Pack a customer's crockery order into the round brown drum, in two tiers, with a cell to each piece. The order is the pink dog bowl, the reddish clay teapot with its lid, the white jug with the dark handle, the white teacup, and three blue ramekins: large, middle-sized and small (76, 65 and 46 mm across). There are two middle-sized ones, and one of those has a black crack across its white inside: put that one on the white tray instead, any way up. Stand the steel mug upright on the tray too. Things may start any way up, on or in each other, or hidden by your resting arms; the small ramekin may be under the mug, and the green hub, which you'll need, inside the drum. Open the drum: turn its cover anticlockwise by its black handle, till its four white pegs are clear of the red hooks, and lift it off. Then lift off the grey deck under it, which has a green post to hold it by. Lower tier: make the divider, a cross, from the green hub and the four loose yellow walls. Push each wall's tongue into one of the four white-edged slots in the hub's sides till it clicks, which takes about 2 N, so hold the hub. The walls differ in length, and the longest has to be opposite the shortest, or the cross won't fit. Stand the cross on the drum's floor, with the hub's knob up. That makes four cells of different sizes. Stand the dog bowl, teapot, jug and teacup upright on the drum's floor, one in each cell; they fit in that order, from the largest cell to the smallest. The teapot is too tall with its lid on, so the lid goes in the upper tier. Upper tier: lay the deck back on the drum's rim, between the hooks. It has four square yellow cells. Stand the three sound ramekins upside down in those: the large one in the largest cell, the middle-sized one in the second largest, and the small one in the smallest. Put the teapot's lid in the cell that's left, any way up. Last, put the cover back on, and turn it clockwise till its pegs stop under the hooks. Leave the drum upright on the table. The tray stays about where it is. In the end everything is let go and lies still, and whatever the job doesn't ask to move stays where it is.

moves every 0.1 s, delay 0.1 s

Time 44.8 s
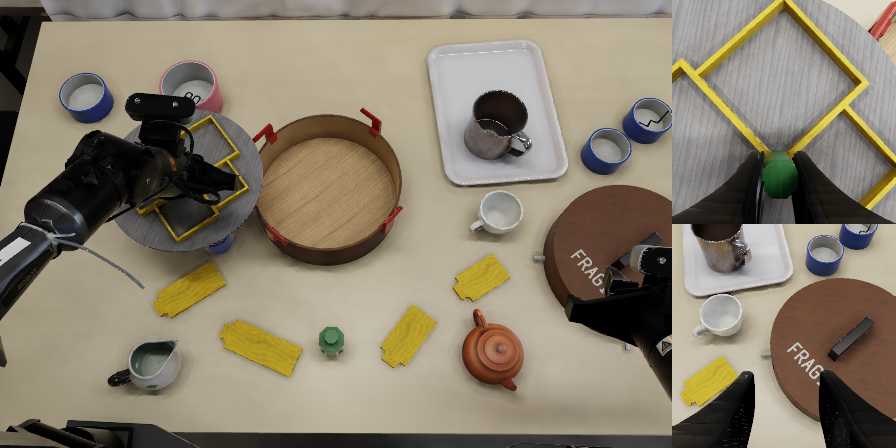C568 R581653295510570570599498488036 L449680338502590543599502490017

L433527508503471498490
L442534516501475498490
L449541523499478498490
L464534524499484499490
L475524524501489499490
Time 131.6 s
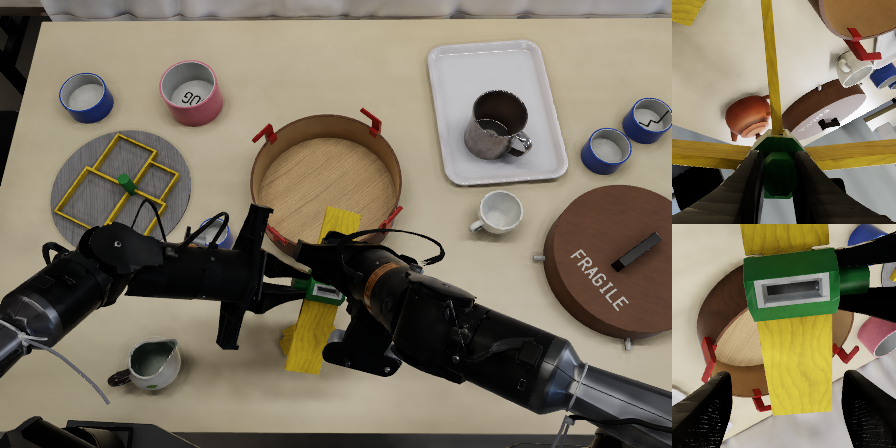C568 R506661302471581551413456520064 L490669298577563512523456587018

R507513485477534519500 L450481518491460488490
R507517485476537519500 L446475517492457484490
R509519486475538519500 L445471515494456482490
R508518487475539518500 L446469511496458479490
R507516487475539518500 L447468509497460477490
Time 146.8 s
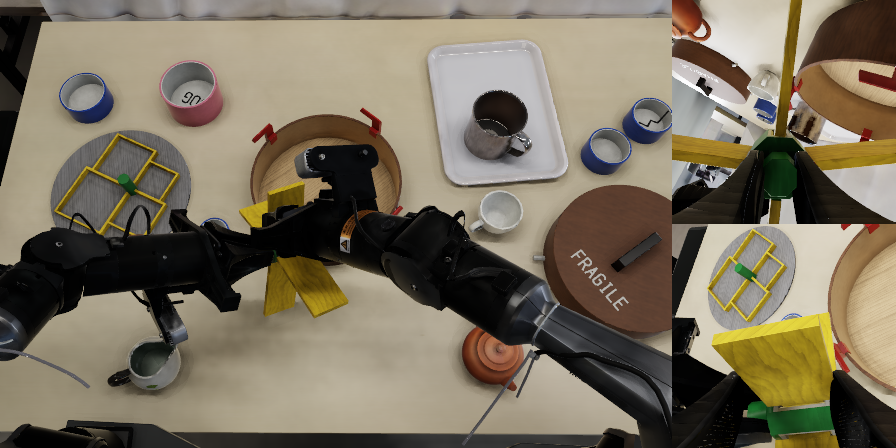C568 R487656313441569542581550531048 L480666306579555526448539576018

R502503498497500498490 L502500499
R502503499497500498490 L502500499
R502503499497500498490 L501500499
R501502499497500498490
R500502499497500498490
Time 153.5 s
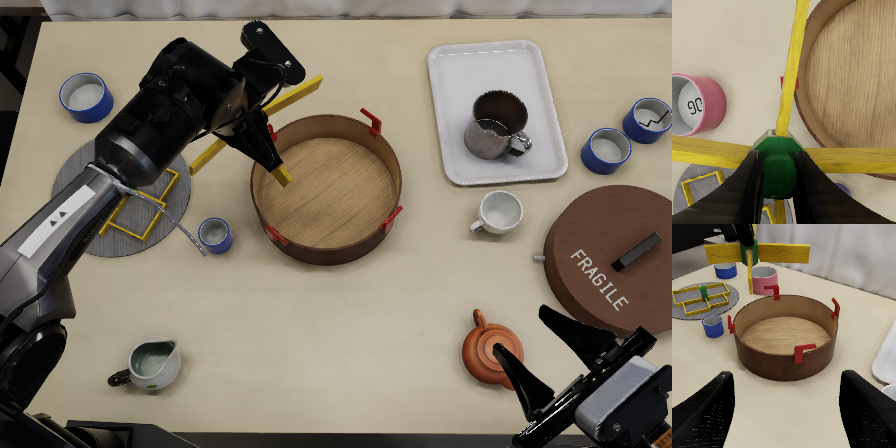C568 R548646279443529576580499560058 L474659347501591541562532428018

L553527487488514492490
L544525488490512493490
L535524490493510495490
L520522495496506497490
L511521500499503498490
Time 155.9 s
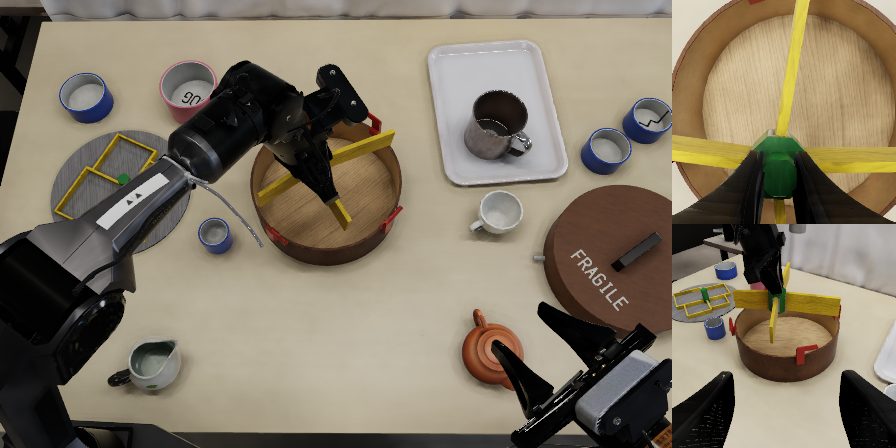C568 R547643280443530576581504559060 L494675342517595525550514415018

R479441522478509524506 L499472499501499499490
R477446526475510527500 L499468499502499499490
R480470530471511528500 L506467491502499494490
R483490532468511528500 L513465484502499490490
R488517530465511527500 L528467465497497482490
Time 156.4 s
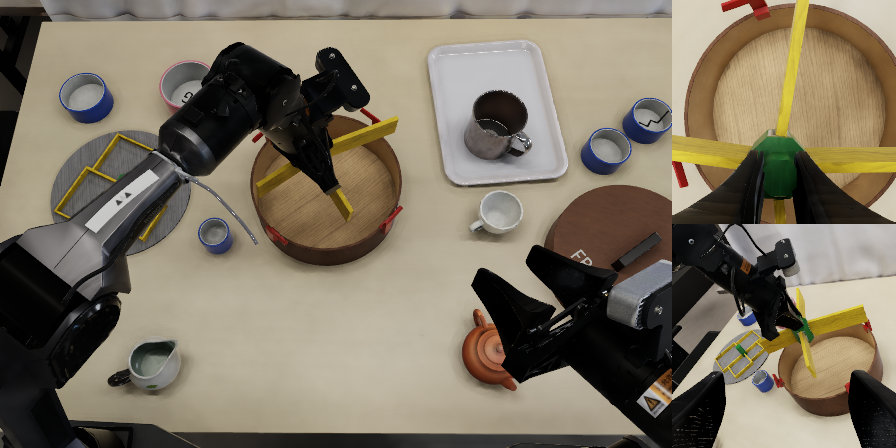C568 R540623290443533575579547539068 L495666342519595526550514415018

R491533527464510526500 L540471450493495476490
R494544521465509524500 L547473438488492471490
R497552518465510523500 L549472432485491468490
R499545512472508518500 L544469431482489468490
R499533508479506514500 L540467432481488468490
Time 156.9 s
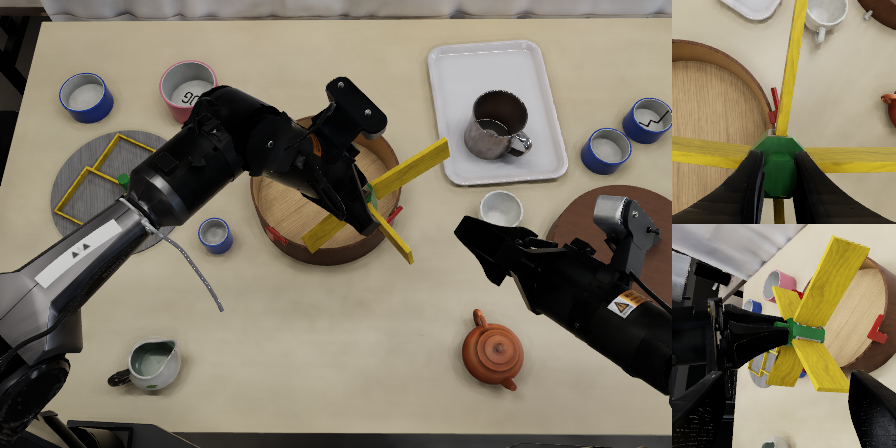C568 R538637301441547566560580496068 L510657320547587516557484419018

R499517503488503509500 L529471446483489475490
R498508500493501505500 L520476460487491481490
R498503499496499502500 L510483479492494489490
R498502499497499502500 L504489491497496494490
R498502498498499501500 L501492498499498497490
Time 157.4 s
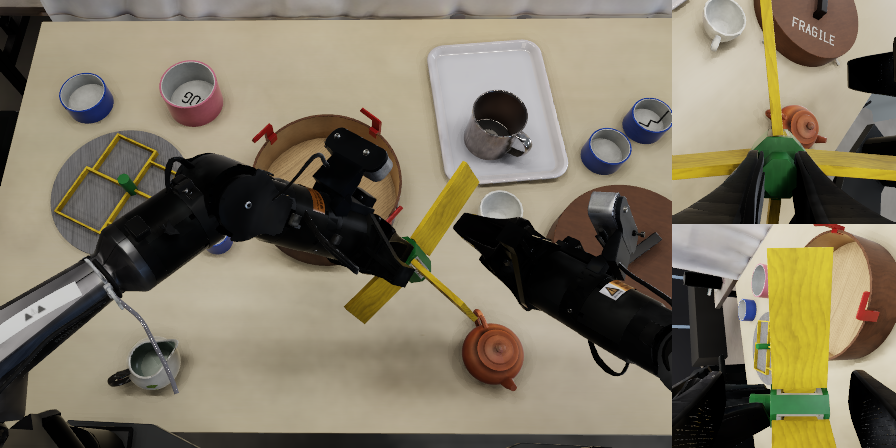C568 R538643302440550563552584483068 L519650301567574508558455433018

R498501499 L501493499
R498501499 L501493499
R498501499 L501493499
L501493499
L500495499
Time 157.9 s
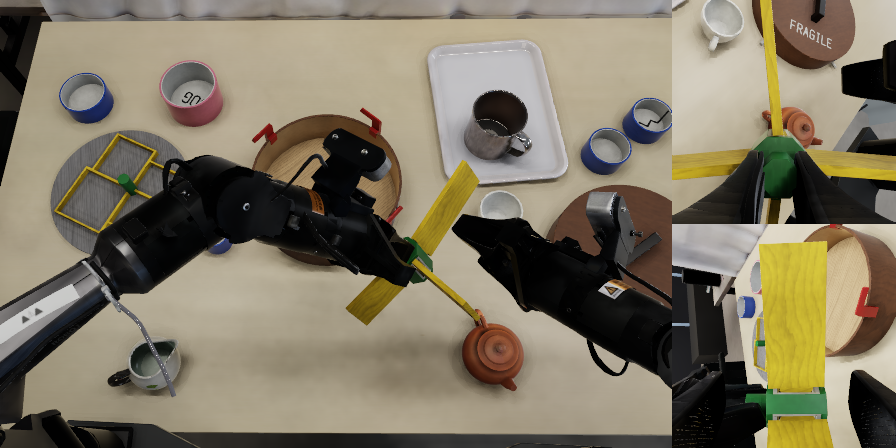C568 R538644302440550562551584482068 L519649301567573508559453434018

L500497500
L501498500
hold
hold
R498502502499498501500
R497504505498496501500
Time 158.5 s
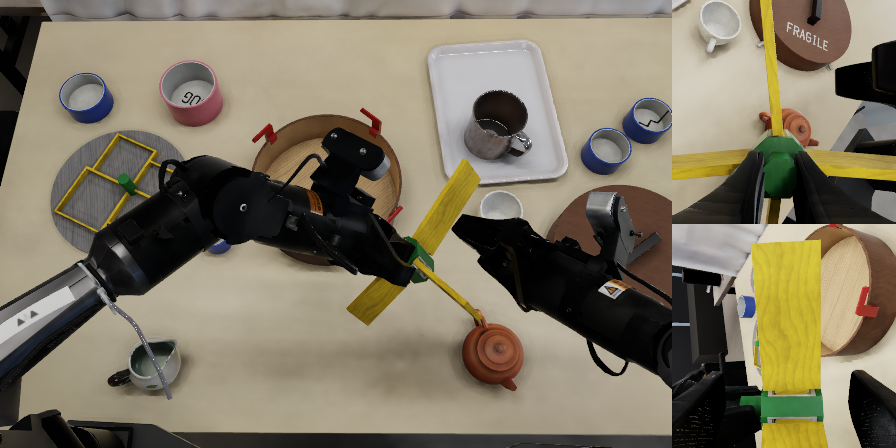C568 R538644302439550562551584482068 L519648301568573508558453434018

R493507510496492501500
R490509514496489502500
R487509517497490503500
R485508519499492503500
R485507517501495502500
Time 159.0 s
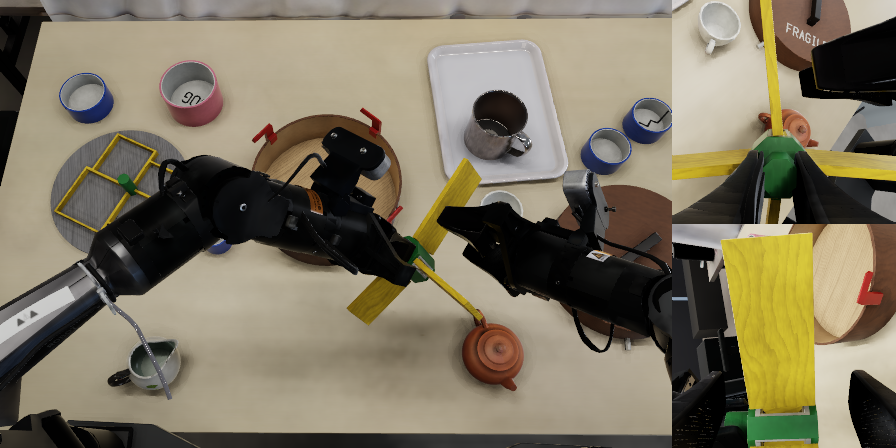C568 R534649307432553551550584479068 L520648301568573508558453434018

R485506515503497501500
R489502512504499500500
R494501510503501499500
R498499506
R500498505
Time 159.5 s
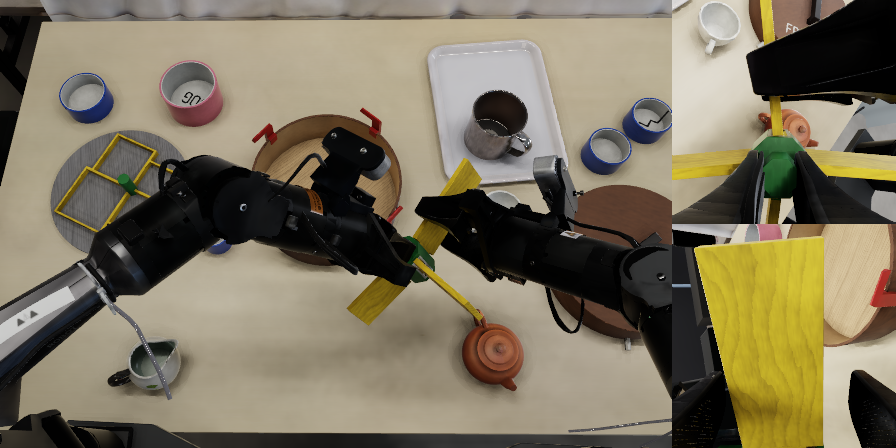C568 R529653311429552547549585481068 L520648301568573508558453434018

R501497504
R501497504
R501497503
R501497503
R500497503
R500497502
R500498501
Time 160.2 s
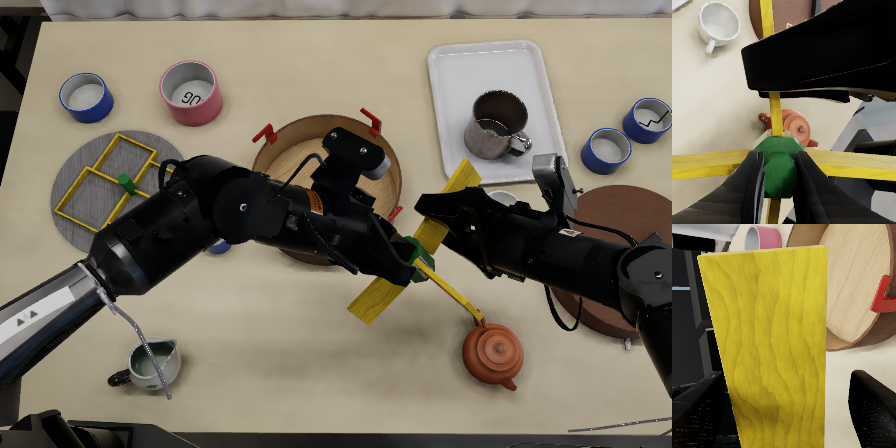C568 R529652312429552548549585481068 L520648301568573508558453434018

hold
R500500500500500500466
R500500500500500500466
R500500500500500500480
R500500499500500500491
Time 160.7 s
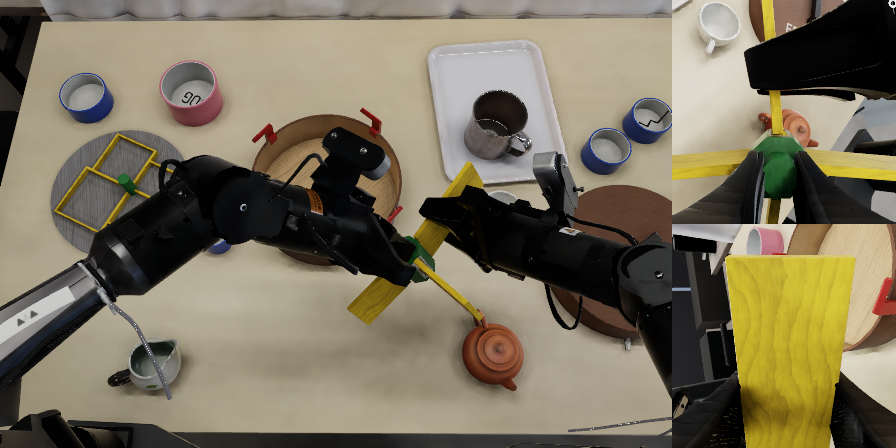C568 R530652312430552549549585482044 L520648301568573508558453434018

R500500499500500500491
R500500499500500500491
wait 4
R499500497502502499490 L501500502
R497500495504504499490 L502500504
R497501495503503500490 L501500503
R496502493502503500490 L502500504
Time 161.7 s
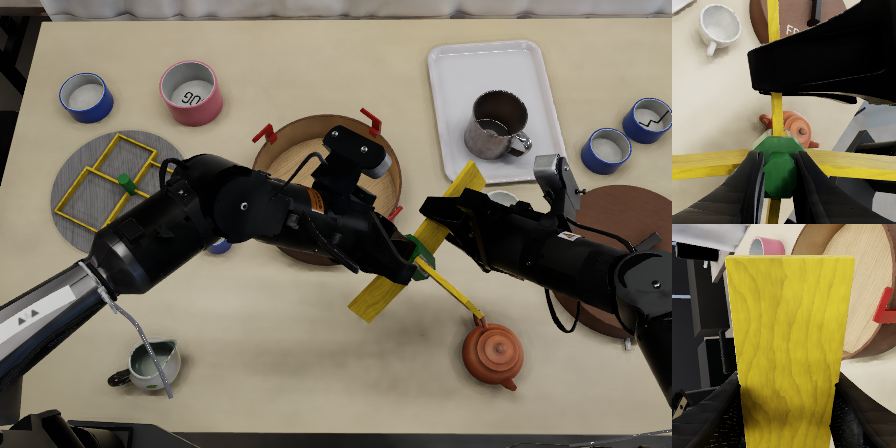C568 R530651312433551554551585484043 L520648301568573509558453433018

R494502490502504500490 L503499505
R494502490502503500490 L503498505
R493502489501501500490 L505498506
R491503488 L506497507
R493503490499497500490 L506497507
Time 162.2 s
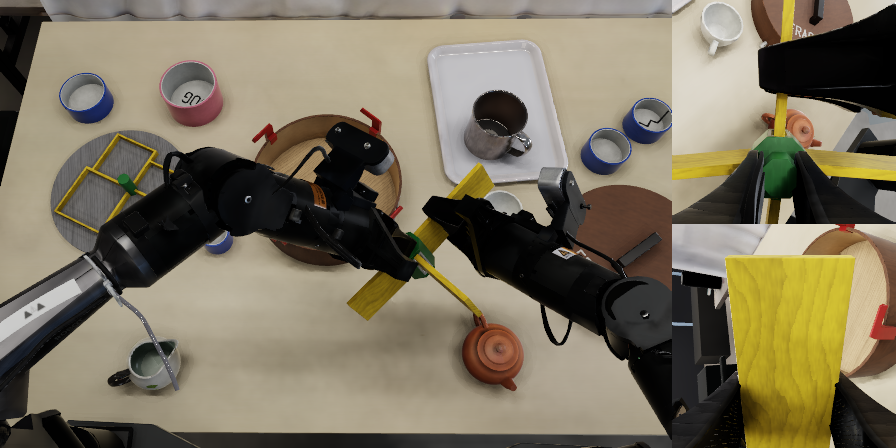C568 R531651312439548563550585484043 L520648302567574508558454433018

R493502492498495501490 L505497506
R493502492498494501490 L505497505500498498490
R494502493497494501490 L503497502500498498490
R495501495497494501490 L501498499501498497490
R495501496498495501490 L501498499501498497490
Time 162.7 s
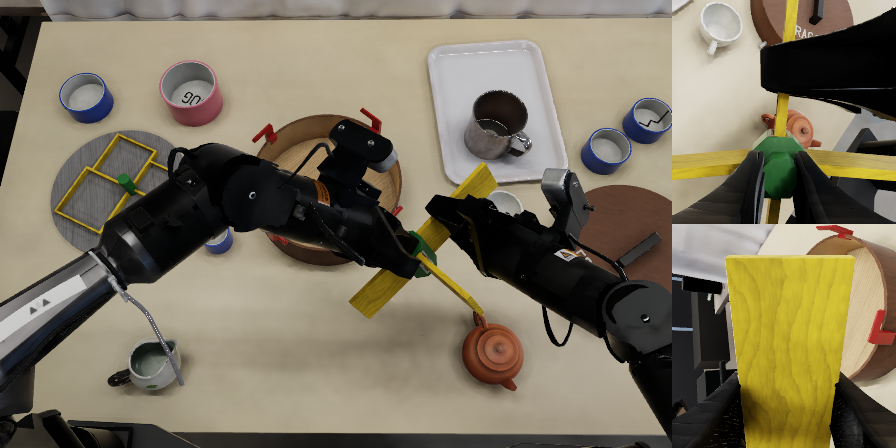C568 R532651312440548563550585484043 L521648302567574507558454433018

R495501496498495501490 L499499498
R495500497499496501490 L497499497
R495500496498496501490 L497499497
R496500497499497501490 L498498499
R496500498
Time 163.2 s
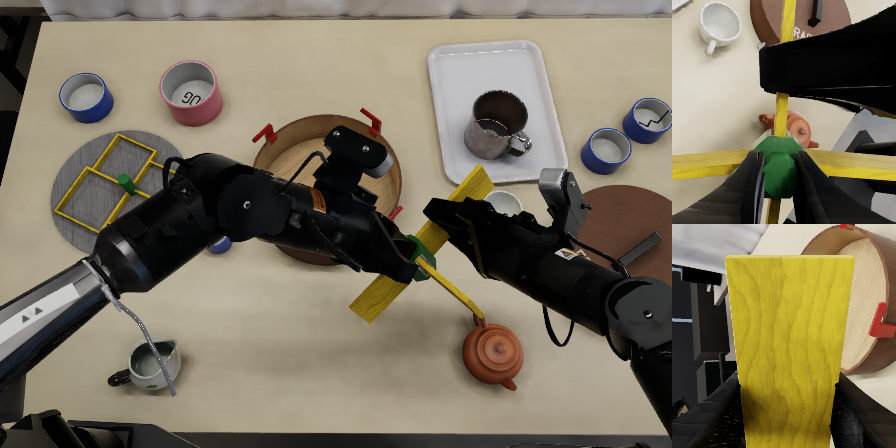C568 R531651312438549561551585484043 L520648301568573508558453434018

R497500499
R498500499
R498500499
hold
hold
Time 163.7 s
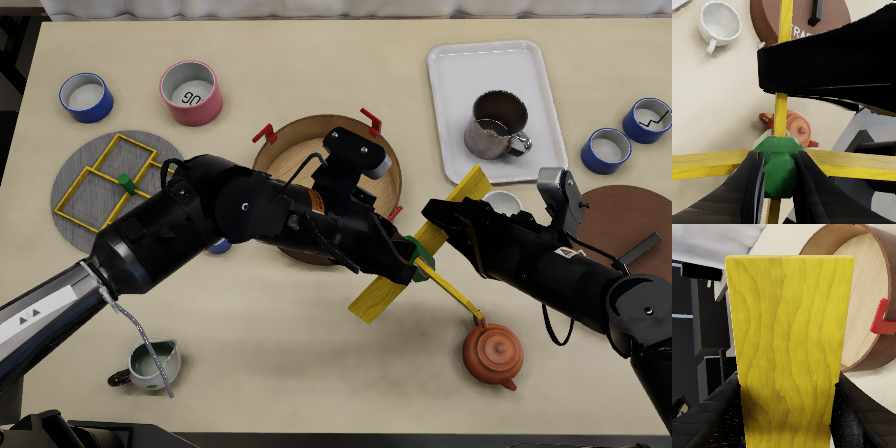C568 R530651312436549560551585485043 L520648301568573508558453434018

hold
hold
R500500500500500500514
R500500500500500500510
R500500500500500500506
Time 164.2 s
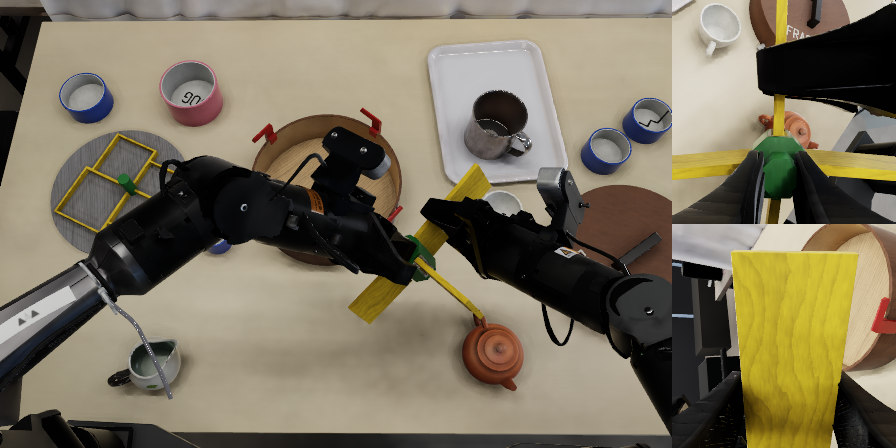C568 R530651311436549559550585485050 L520648301569572509558453434018

R501500501 L499501498
R502500502 L499501498
R502500502 L499501498
R505498498 L499501498
R508495494 L499501498
R515489485 L499502499500501502490
R521485478 L498502500
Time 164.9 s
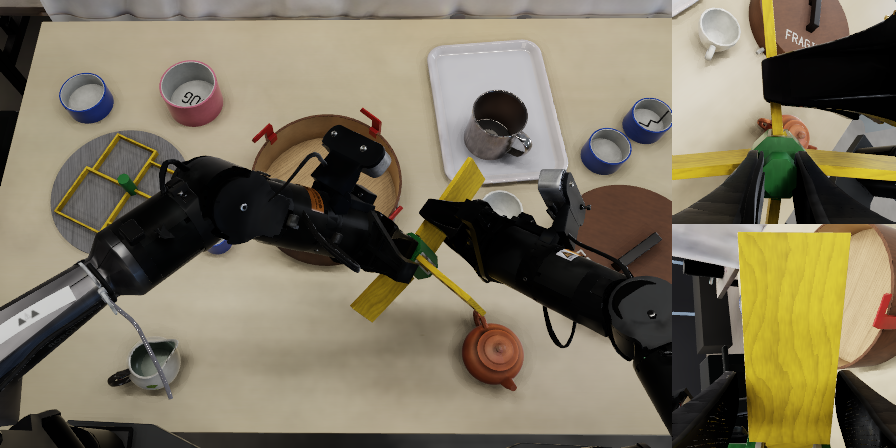C568 R531650310436548560550585485053 L520647302569572509558452434018

R520486470504497493500 L495506508505504505490
R516488466509494487500 L492509515510506508490
R514491465517492478500 L487515527517511514490
R515493466524491472500 L481522536522514519490
R519495470529491469500 L476524542525517522490
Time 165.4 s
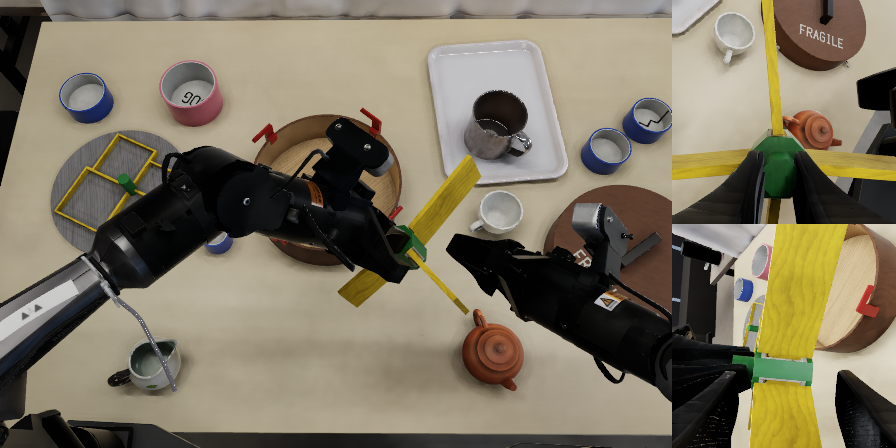C568 R536644297438550561563578500053 L517649306564576513556466424018

R523497474531491468500 L474524544525518524490
R528503478532493469500 L472522545524519525490
R531508480533493469500 L470520545523519526490
R532511484535494471500 L467518545522519528490
R531511487536494472500 L466517546521519528490
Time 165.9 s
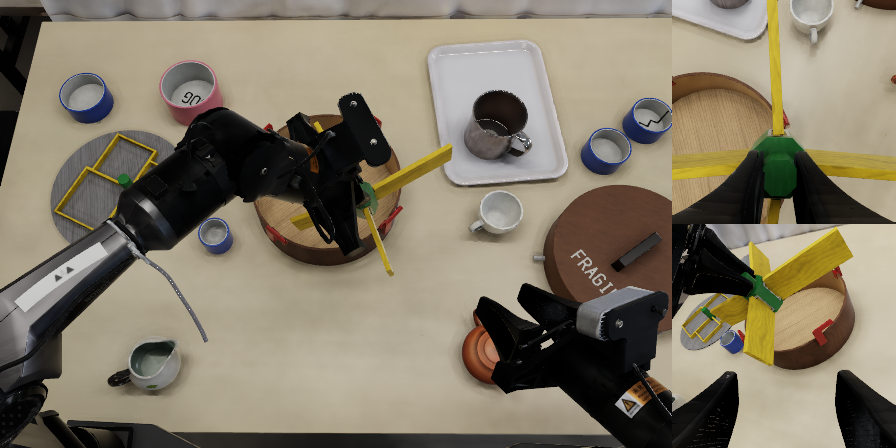C568 R545643285449545574586536537053 L507657323543586527536510407018

R526508494530496479500 L464514546519519530490
R519504498523498486500 L462513547518519530490
R511501501513499493500 L460510546516518531490
R506500502507500498500 L459508546515518532490
R503500502503501500500 L461505542513516530490
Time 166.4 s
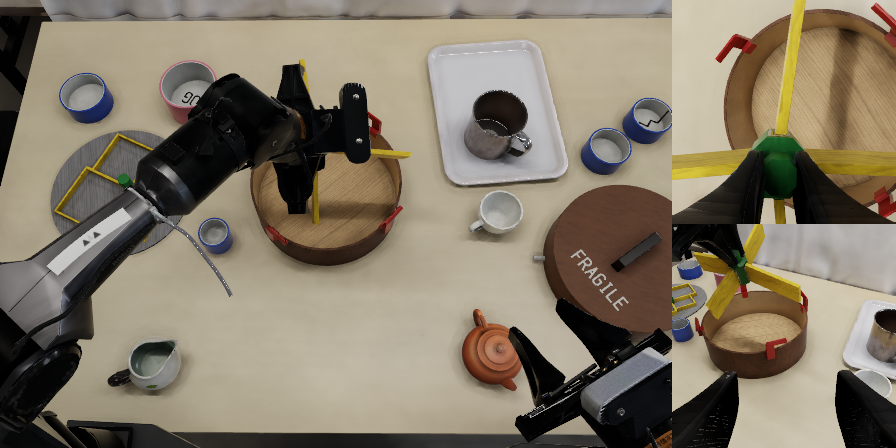C568 R553646282454532583587500549053 L494661340519589541500542409018

R502500502 L464504537510513528490
R501500502 L477506523504504516490
R501501502 L489509511498496504490
R501500502 L501514499492487492490
L509516492488480485490
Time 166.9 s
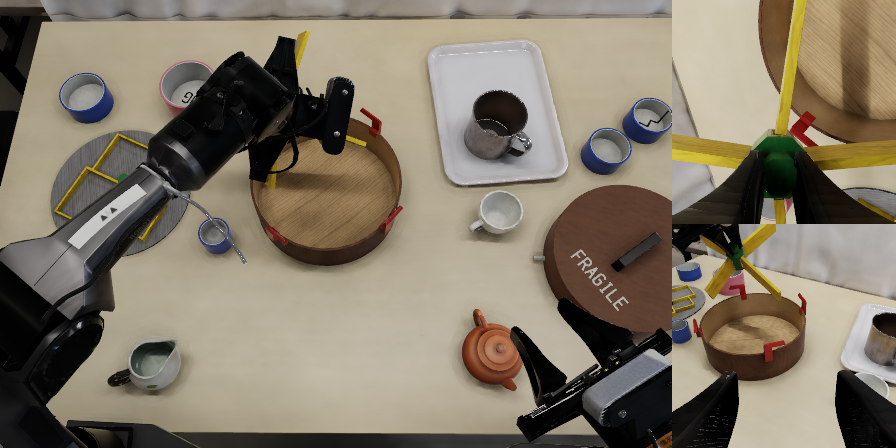C568 R553646282454530583587499549053 L484662351503588548479548414018

L514518487484476481490
L516517486483474480490
L516516486482474481490
L517514486482474481490
L515515489485479485490
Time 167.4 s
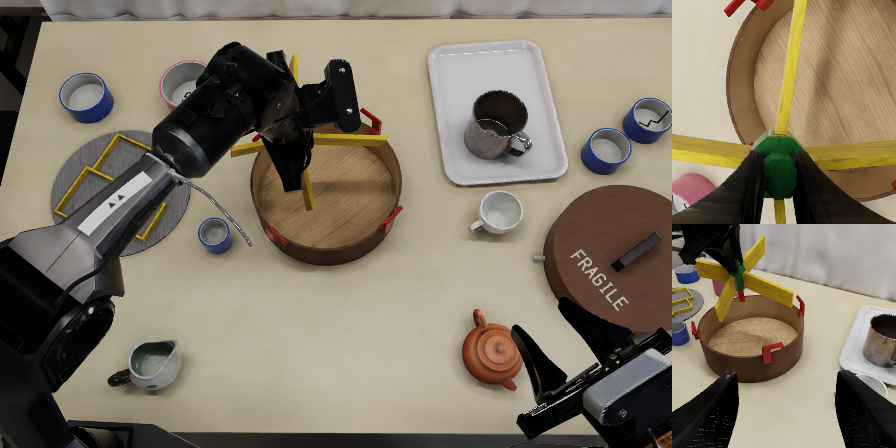C568 R553646282454530584588499548053 L490666346513594532518530406018

L512517491487483488490
L507521496492490493490
L503524499495494497490
L500523501498497499490
L500519502
